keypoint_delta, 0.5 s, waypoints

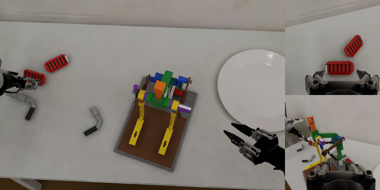R 238 871 300, -67 37 64, 73 17 67, 34. L -391 1040 544, 18 84 52, 95 0 -32, 89. Camera 1092, 0 91 42, 100 0 0

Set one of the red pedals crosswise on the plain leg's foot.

R500500500497499497503501503 L507538522504498500496498503
